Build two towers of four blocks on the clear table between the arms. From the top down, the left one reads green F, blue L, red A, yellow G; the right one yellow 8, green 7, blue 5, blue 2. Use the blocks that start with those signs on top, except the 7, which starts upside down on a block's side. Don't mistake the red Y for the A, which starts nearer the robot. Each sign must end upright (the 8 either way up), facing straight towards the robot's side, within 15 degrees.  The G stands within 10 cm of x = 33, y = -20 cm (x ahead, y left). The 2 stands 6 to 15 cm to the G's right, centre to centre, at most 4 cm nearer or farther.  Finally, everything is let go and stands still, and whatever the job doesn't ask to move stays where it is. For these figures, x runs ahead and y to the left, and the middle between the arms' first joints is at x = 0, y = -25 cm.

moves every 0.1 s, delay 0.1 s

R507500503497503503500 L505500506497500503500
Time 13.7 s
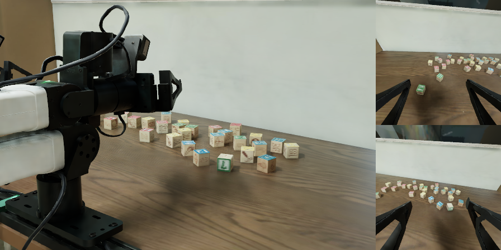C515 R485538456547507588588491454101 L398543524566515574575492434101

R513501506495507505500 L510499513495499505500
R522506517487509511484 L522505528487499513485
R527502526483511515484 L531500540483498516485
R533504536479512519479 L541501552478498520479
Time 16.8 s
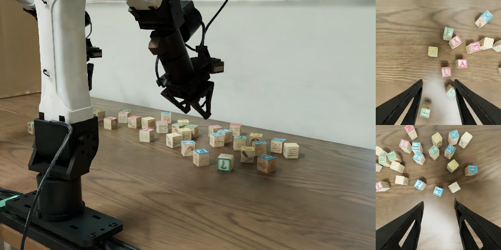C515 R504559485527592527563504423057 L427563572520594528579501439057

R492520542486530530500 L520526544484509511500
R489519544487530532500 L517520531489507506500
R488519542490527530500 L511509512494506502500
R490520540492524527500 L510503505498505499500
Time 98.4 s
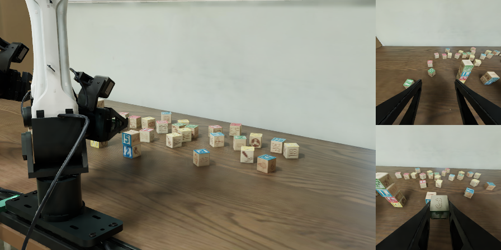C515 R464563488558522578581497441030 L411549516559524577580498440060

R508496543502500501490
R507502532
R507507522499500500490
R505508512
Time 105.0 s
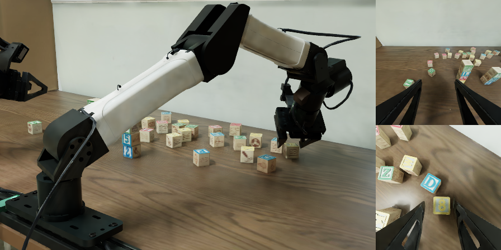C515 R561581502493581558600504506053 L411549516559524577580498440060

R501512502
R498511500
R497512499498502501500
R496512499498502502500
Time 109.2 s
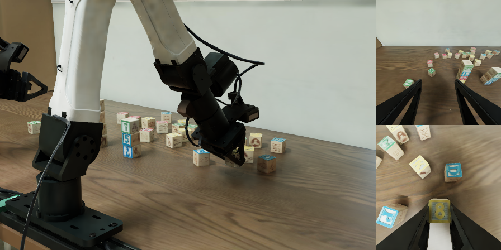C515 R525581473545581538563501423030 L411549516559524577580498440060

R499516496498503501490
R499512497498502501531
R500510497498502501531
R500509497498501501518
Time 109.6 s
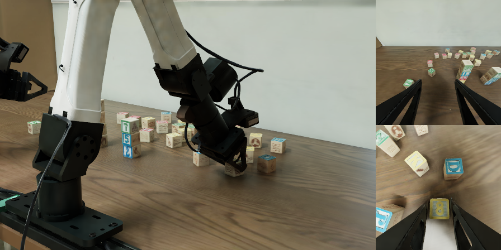C515 R525583472545581537563501422060 L411549516559524577580498440060

R499509498
R501507499497501505500
R502505500495501509500
R505501503489501516500
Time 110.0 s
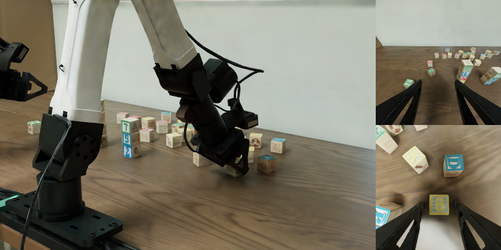C515 R523584470541585533563500422060 L411549516559524577580498440060

R508496508486501521500
R511496509483501526500
R512498508482502528500
R513503507482502527500
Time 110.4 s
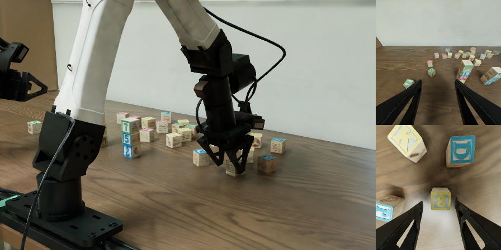C515 R522582471511599508562500422060 L411549516559524577580498440060

R512506507483502525500
R510509504487501520500
R508511503491501514500
R507510501496501508500
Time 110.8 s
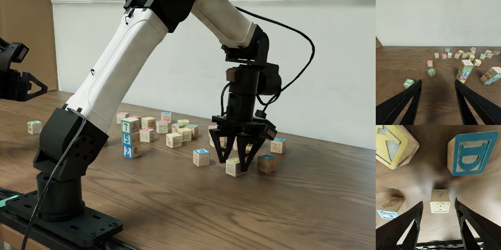C515 R523582471486598488561499421060 L411549516559524577580498440060

R506509501499500504500
R505507500
R505507499
R505508498
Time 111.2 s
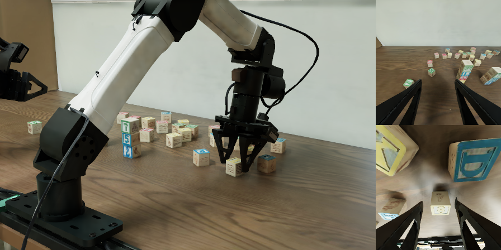C515 R524582472484598487561499421060 L411549516559524577580498440060

R504509498
R503507498
R501504499
R501500501
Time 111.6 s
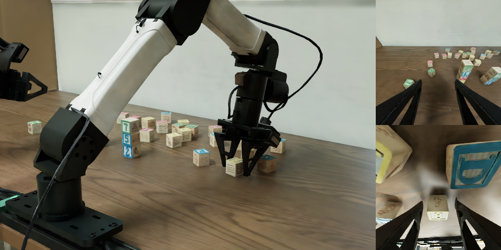C515 R524584471482598487561500421060 L411549516559524577580498440060

hold
hold
hold
hold
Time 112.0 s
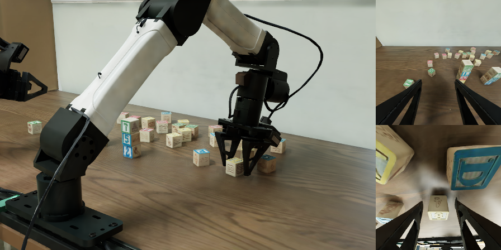C515 R525583472482598487561501421060 L411549516559524577580498440060

hold
R500501499500501500460
R500500499500501500460
R500500500500501500481
R500500500500500500490
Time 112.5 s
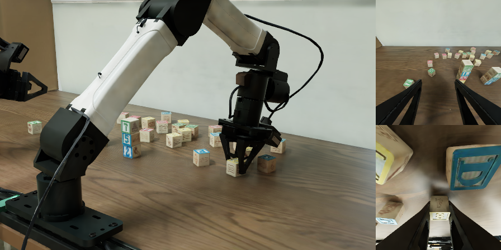C515 R525584472482598487561501421030 L411549516559524577580498440060

R501483502502501496490
R503466505505501493490
R496453503509501487490
R489442502512501481490
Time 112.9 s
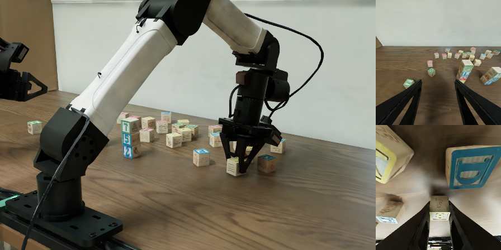C515 R524580471484598489561501421030 L411549516559524577580498440060

R470449502516500473490
R453463503518498469490
R438473501520497466490
R438476499523498463490
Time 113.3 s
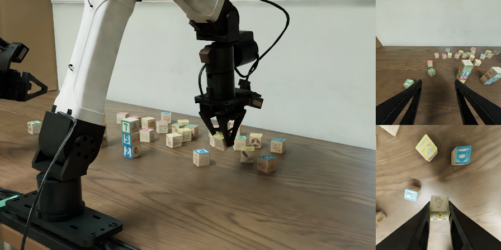C515 R512568474517597515565500424030 L411549516559524577580498440060

R442473496526500461490
R445472494527502460490
R445478494526500461490
R446483493525499461490
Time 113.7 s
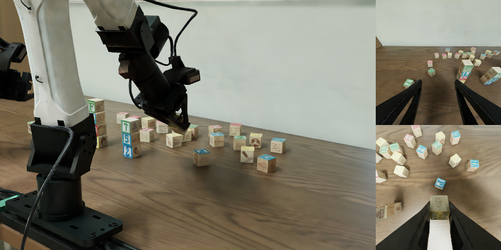C515 R489560479550571550573498432030 L411549516559524577580498440060

R443487495526497467490
R440487497527496472490
R454489496523498481490
R470497492516501487490
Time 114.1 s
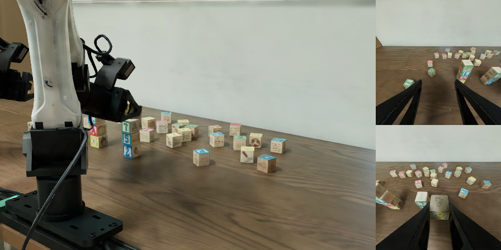C515 R465555485554532578582501443030 L411549516559524577580498440060

R491499489507504491490
R500501488501504493490
R505499488500504495490
R503499491500503497490
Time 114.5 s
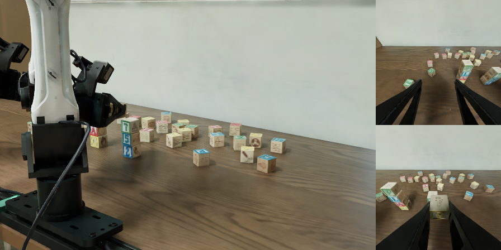C515 R462555484557523579581500442030 L411549516559524577580498440060

R502500492500502498490
R501499492
R501499494
R501497497
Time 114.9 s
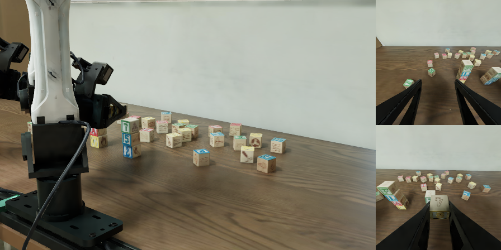C515 R462556483558523578581497441030 L411549516559524577580498440060

R501496499
R500496499
R500497500
hold
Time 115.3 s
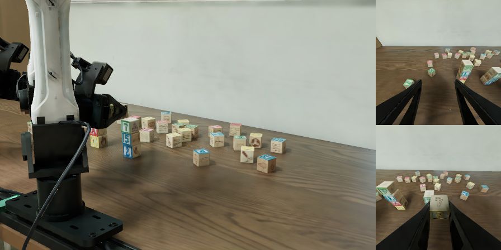C515 R463555482559522578580498440030 L411549516559524577580498440060

hold
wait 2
R499500508500498500490
R498499516499497500490
R502501528498497500490
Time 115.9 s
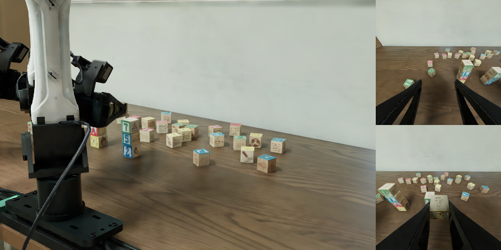C515 R462554483558521579581499441030 L411549516559524577580498440060

R506501539
R508501543500499500490
R508502543501500500490
R507507533
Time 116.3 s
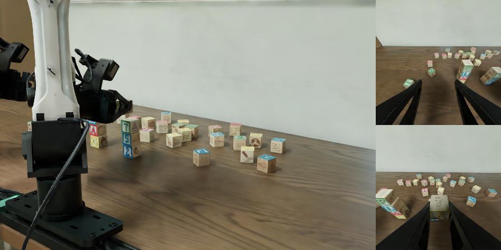C515 R465555494559521578580499440030 L411549516559524577580498440060

R507511523498500500490
R505511514
R503508511
R501505509
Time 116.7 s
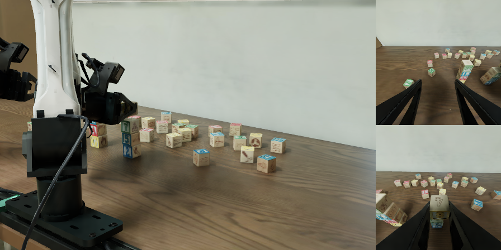C515 R466558498559522578580498440030 L411549516559524577580498440060

R501503509
R502501508
R501501508
R502501508
R502501508
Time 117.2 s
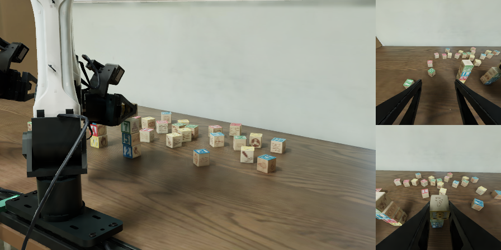C515 R466558498559522578580497440030 L411549516559524577580498440060

R501501506
R500500504
R500500502
hold
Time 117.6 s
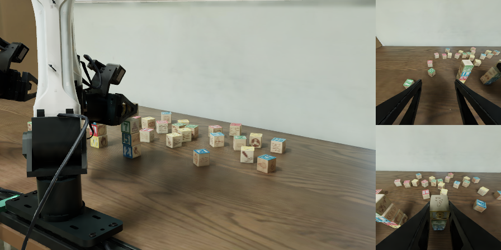C515 R466558500559522578580498440030 L411549516559524577580498440060

hold
hold
R500505500
R500509500
R500508500
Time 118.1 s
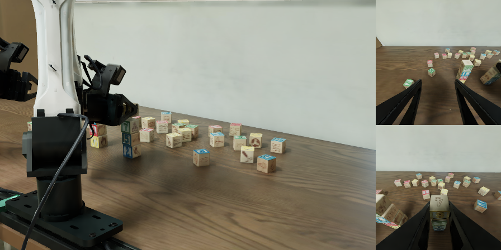C515 R466559500558522578580498440030 L411549516559524577580498440060

R500505499
R501501499500500500531
R501500499500500500531
R502499498501501500517
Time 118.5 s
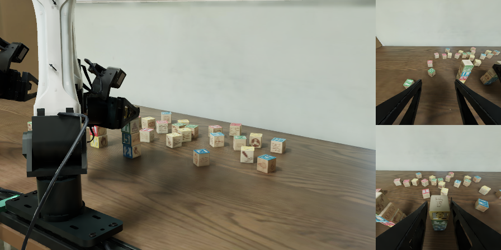C515 R467560500559522578580498440060 L411549516559524577580498440060

R502498497501502500500
R499488491504503501500
R497478486507505502500
R490473473508506503500
